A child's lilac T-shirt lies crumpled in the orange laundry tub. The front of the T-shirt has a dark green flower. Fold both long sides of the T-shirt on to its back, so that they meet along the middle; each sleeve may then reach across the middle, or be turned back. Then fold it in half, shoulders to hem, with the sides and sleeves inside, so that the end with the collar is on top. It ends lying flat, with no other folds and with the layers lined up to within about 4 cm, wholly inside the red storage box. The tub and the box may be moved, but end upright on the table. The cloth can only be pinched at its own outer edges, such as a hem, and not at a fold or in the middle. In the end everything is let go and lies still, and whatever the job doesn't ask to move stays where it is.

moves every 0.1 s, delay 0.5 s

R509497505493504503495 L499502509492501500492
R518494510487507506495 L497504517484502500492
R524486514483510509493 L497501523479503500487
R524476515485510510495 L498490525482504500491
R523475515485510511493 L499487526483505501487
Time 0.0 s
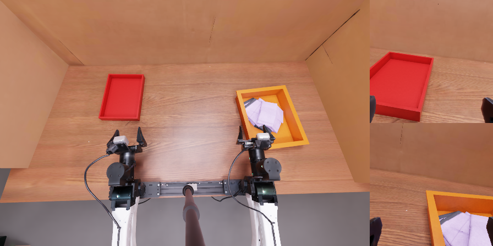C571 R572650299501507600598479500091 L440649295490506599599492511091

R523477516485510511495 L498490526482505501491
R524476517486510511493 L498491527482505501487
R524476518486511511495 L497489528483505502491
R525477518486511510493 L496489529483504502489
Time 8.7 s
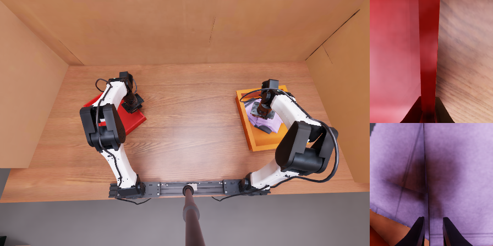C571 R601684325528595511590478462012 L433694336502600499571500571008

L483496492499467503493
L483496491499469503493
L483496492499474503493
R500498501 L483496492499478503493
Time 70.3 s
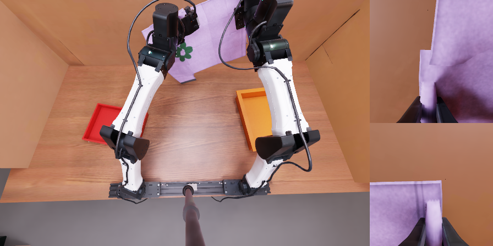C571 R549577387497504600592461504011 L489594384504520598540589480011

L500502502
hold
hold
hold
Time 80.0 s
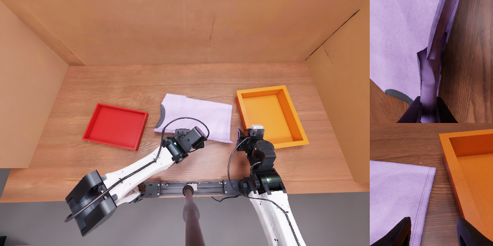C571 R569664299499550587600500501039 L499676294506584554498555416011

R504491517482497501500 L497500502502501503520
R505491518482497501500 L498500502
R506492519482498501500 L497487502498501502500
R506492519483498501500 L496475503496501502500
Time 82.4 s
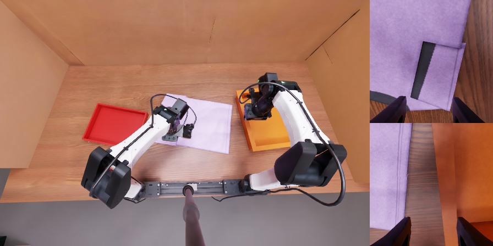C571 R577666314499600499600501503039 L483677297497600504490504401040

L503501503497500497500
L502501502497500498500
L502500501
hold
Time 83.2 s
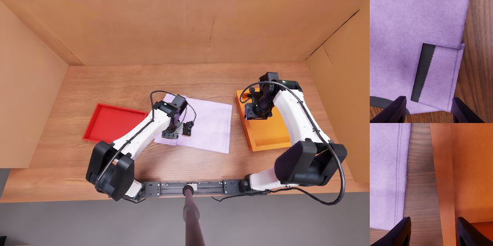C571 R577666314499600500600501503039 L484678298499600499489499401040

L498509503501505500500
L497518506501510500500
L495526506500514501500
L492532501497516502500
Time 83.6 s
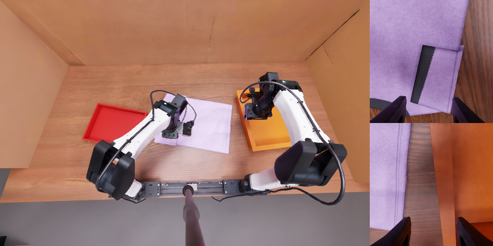C571 R577666314499600500600501503039 L484677298500600498489498401040

L492528498497515502500
L493523497498513502500
L495520496498509501500
L496520495498505501500
L495520493498503501500
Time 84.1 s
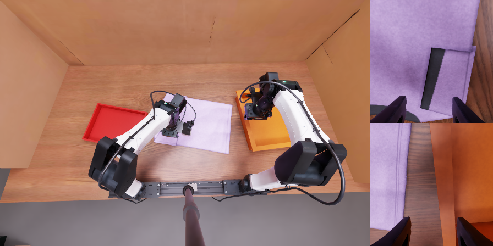C571 R577666314499600500600501503039 L484682301501600500481500402040

L496518492
L496516492
L496515493
L496515492
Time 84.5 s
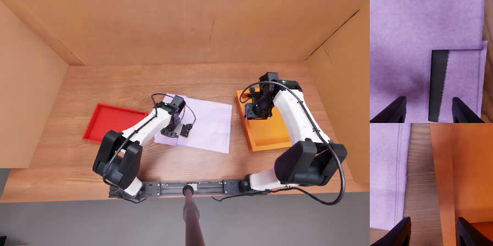C571 R577666314499600500600501503039 L483688303501600499470499405040

L496515492
L497513492
L497510493
L497508493
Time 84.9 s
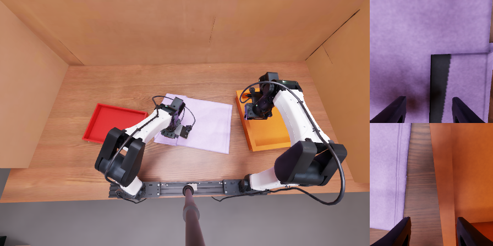C571 R577666314499600500600501503039 L483692302501600499468499405040

L497507493
L497507493
L497506493498500501494
L498504495499500501494
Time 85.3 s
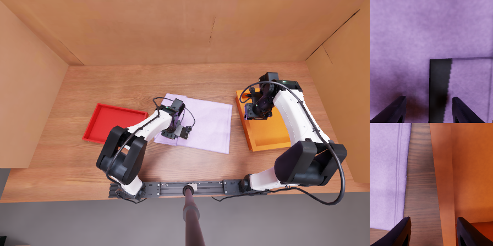C571 R577666314499600500600501503039 L483694302501600499468499405040

L499503497
L499502498
hold
hold
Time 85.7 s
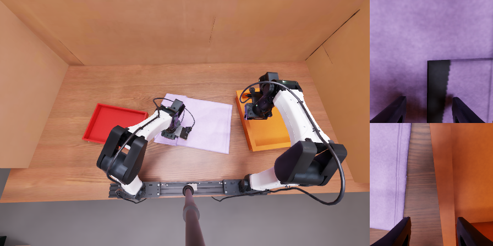C571 R577666314499600500600501503039 L483695302500600498468498405039

L501499500500500500495
L500499500500500500495
hold
hold
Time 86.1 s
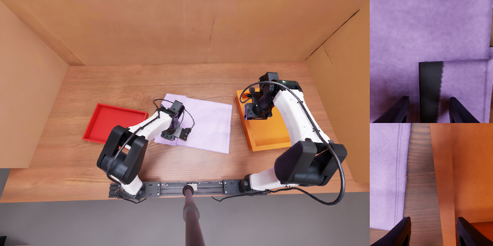C571 R577666314499600500600501503039 L482696301500600497468497405035

hold
hold
L501499500500500500485
L501499500500500500485
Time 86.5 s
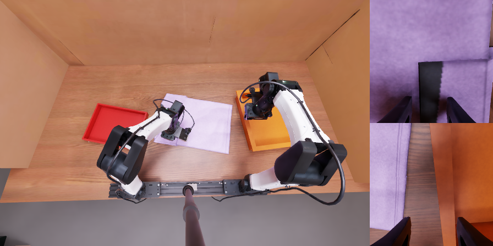C571 R577666314499600500600501503039 L482696301500600497468497405030

L501499501500500500493
L500499501
hold
hold
L501499501501500500485
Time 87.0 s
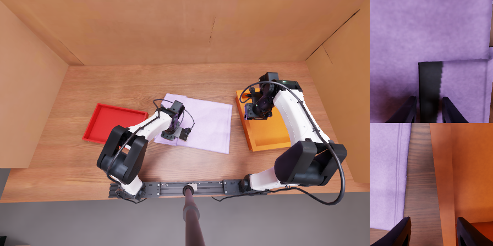C571 R577666314499600500600501503039 L482696301500600497468497405019

L501499501501500500485
L500499501500499500490
L500500501500499500490
L501500502501500500490
L501499501
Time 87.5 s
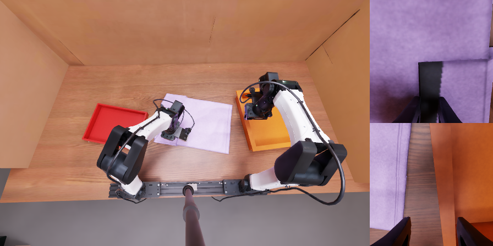C571 R577666314499600500600501503039 L482696301500600497468497405014

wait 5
L499485498500494500490
L498470496500488500490
L500465498502487499490
L504457503505489498490
L503456500504490498490
L502460500504493498490
L504458501504495498490
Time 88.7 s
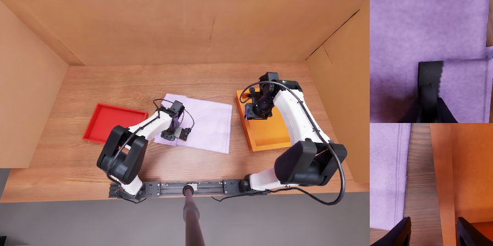C571 R577666314499600500600501503039 L481695299499600495470495405011

L504456500503498499490
L504461501504499498490
L506460509505500498490
L505458513503500499490
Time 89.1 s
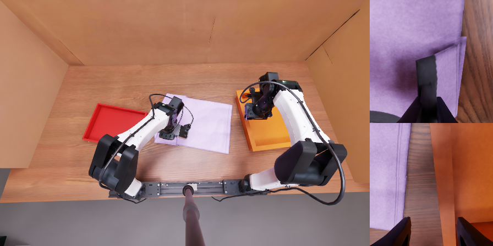C571 R577666314499600500600501503039 L480683298499600495481495402011

L506465514503501499490
L506472521
L504477525
L504481524
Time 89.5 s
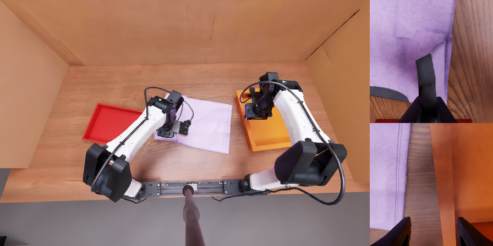C571 R577666314499600500600501503039 L481671297499600496485495401011

L504488531
L504493537
L503499532
L502508532
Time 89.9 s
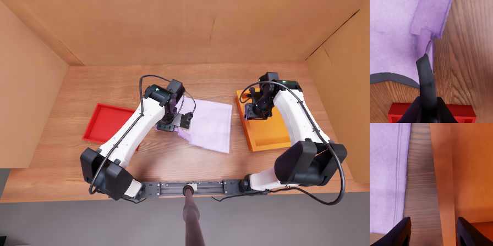C571 R577666314499600500600501503039 L483658302500600498485498401011

L502512534
L502514532
L500522529
L501527528
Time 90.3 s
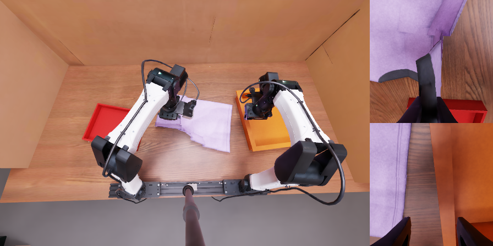C571 R577666314499600500600501503039 L486653312501600499485499401011

L500525525
R498503506499493499500 L500531523
R497505512498487498500 L500535522
R496506513498485497500 L499533518
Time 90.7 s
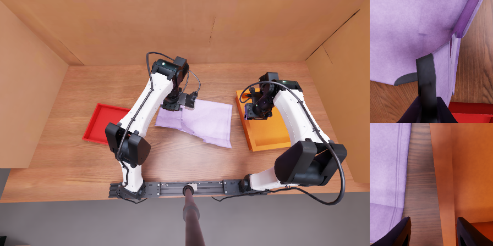C571 R577666314499600500600501503039 L487656322500600499485499401011

R496507513497483497500 L497539511
R494506514497480496500 L496545508497501501490
R494506514498481496500 L495544504496501502490
R493507514497479496500 L495547505495501502490
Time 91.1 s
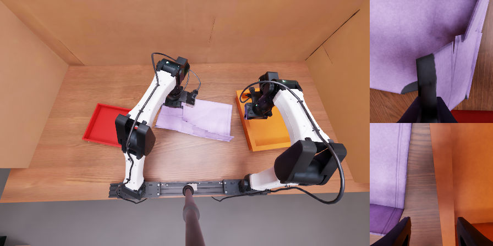C571 R577666315499600499600501505039 L488664330500600498485498401011

R493507516497478496500 L496548508496501502490
R494506513498481496500 L495540506497501502490
R493507514497479496500 L494534503496502502490
R493507517496477495500 L495527504497502501490
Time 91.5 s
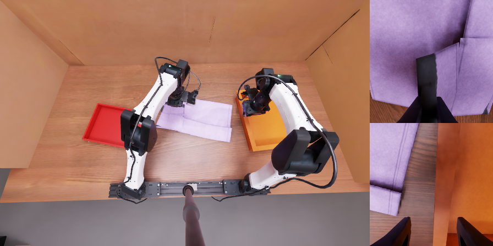C571 R577668320501600497598500520039 L490674335501600501485501401011

R492509521496473495500 L495521504498502501530
R492511520495472495500 L495515502498501501530
R492510520495471495500 L496510501498501501520
R492510520496471495500 L496508501
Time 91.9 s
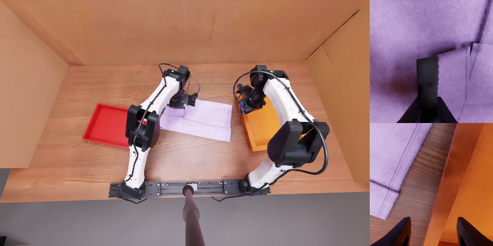C571 R575670325504600494592498538039 L490686338501600500485500401011

R492510520496471495500 L499494504500501499500
R492510520495471495500 L502478507501502497500
R494507513496478496500 L503479507501501497500
R494508513496478495500 L513484515504502492500
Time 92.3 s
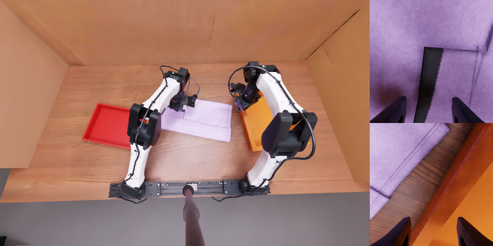C571 R573673332509599492581497559039 L490690339500600498485499401040

R493507515496477495500 L521490520505503487500
R492509519496474495500 L529494525506503483500
R491511517495475495500 L531498526506504482500
R493509513495479496500 L526501520504503484500
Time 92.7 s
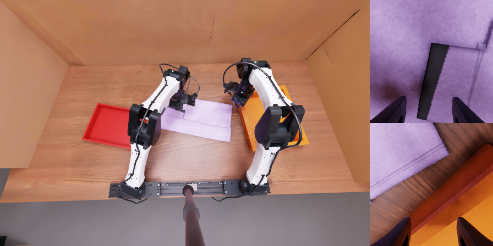C571 R571676339515599492563497578039 L490686340501600500484500401040

R494507510496482496500 L523502515503503486500
R495505508497485497500 L520502513503503487500
R495505506498487497500 L518501513503503489500
R494505505498489497500 L515501510502503490500
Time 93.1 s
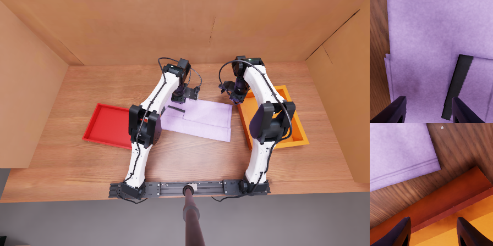C571 R570678344520598493545497589039 L496681347512599508484510402040

R494505504498491497500 L512502509501502492500
R494505503498493498500 L509502507500502493500
R494505502498494498500 L509502507501502494505
R495505502498494498500 L509502507501502494505
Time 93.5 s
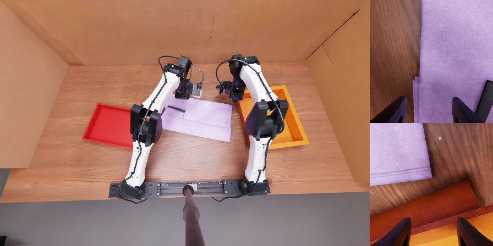C571 R569679348523597494530499595039 L503681353525596514484518403040

R494505502498494498500 L509502507501502494500
R494505501498494498500 L509502507501502494500
R494504501498495498500 L507502505501501495500
R495504500498496498500 L504502503500501496500
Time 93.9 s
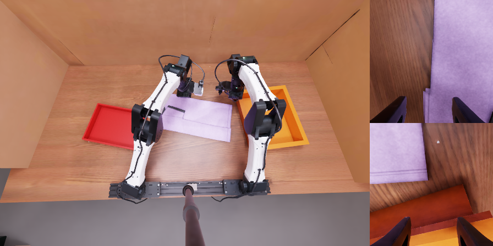C571 R569680349524597495524499597039 L506681356531594516484522404041

R495504499498497498500 L502503501499501497500
R495504499499497498500 L502503499
R495504499499497498500 L501503500
R496504499 L501504500
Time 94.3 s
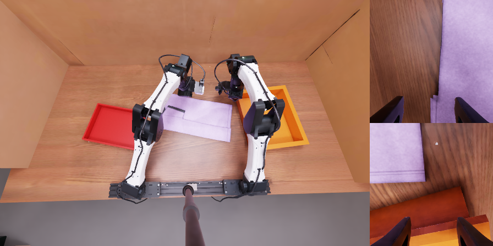C571 R569680350525597495520500598039 L508681358535592518484524404044

R498504498 L501504500
R500503499 L501503500
R500503498 L501502500
R500503498
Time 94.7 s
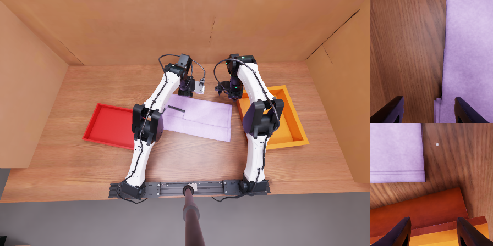C571 R568680350525597495518500598039 L509680359536591518484525405044

R500502498
R500501498
hold
hold
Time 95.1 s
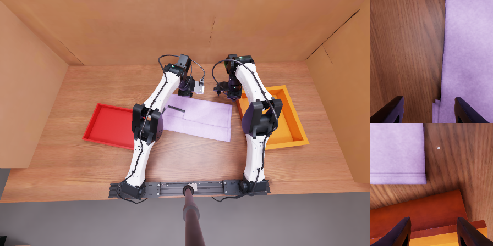C571 R567681350527596495517500599039 L509681358538591517484524404044

R495507498501501507500 L501505500
R490514496502501513500 L502511499500501500500
R485514493503501519500 L502518495
R482503494505502522500 L501524491497502502500
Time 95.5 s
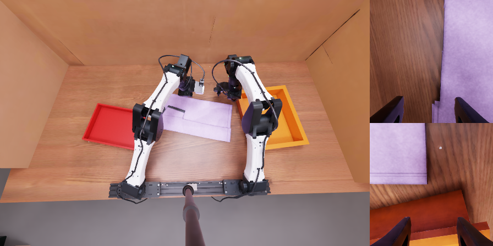C571 R567681350527596494517501599039 L509681358538591517484524404044

R484490498507502521500 L501522490497502502500
R488485501507503519500 L502518491497502501500
R492490502506502514500 L502521490497502501500
R495494503505502510500 L502523491497502501500
R497495504504501507500 L501525490496501502500
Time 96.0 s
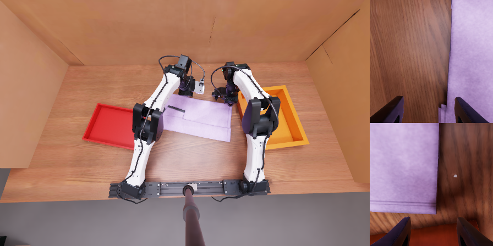C571 R564692347519598492516505599039 L510683360539590519484527405044

R499494505504502505500 L501522490497501502500
R500494505504502504500 L501520490497501501500
R501495504503502504500 L501518490497501502500
R501496504503502504500 L501516491497501501500
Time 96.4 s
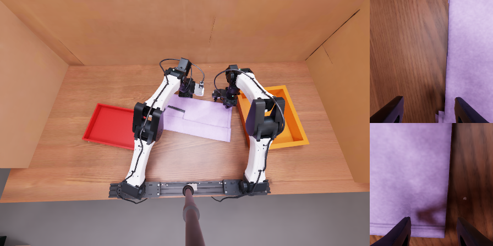C571 R561695346505600495517504599039 L510687360539590519483528405044

R501496504503502504500 L501515491497501501500
R501496503503502504500 L501514490496501502495
R501496503502502504500 L501513490496501502495
R501496503502502504500 L501510491497501501494
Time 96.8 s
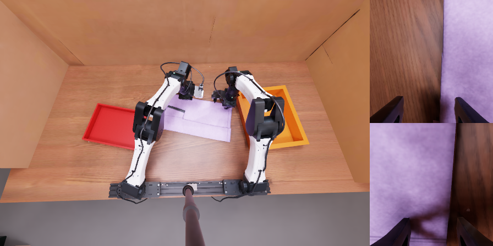C571 R560698346503600496516504599039 L510692360539590519482527405044

R501496504502502504500 L501508492
R501496504502502504494 L502507492
R500496503502501503494 L501507492
R500496503502501502491 L501507492498500501492
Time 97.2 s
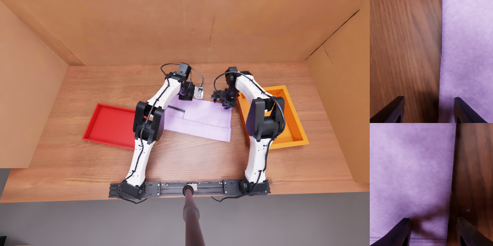C571 R560698346503600496516503599039 L510694360539590518482527405041

R500495504502501501494 L501508492498500501492
R500496505502500500483 L501506493498500501482
R501496503502500500485 L499506493498500502486
R501497501501500499477 L498504496499499502479
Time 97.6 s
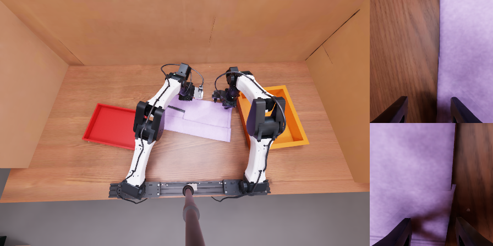C571 R560698346501600496517504598036 L510694359539590518482527405037

R501497498499500499484 L498503497499499502485
R501497498499500499489 L498503498499499502490
R501497500500500499489 L498502498499500502490
R501497500500500499489 L498502498499500502490
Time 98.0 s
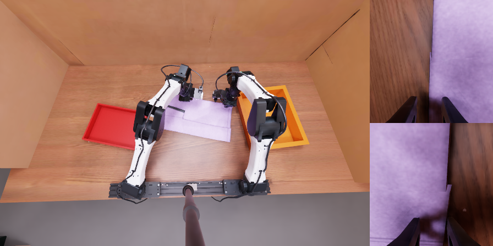C571 R560698347499600498518502598019 L510696359540590517482526405019

R501497500 L499502499
R501497501
R501497502
R500497502
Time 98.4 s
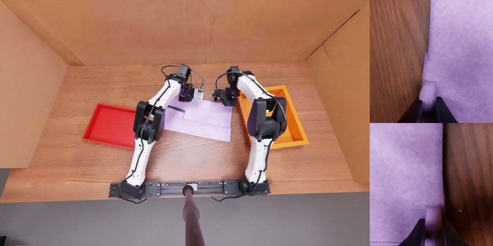C571 R560698348499600499518501598011 L510696358540590517482526405011

R500497502
R500497502
R500497502
R500498502 L501502500
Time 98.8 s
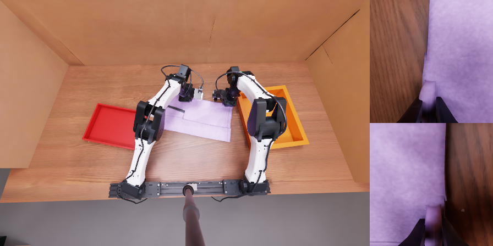C571 R560698347499600498518502598011 L510696358539590516482525405011

R500498502 L501502500
R500498502 L501502499
R500498501 L501502499
L500502499
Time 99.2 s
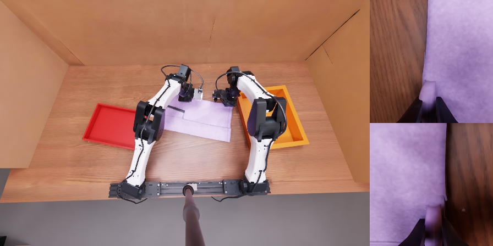C571 R560698347499600498518502598011 L509696358538591516482525405011

L500502499
hold
R499486498503500500490 L498488497
R499473496505500499490 L496475494
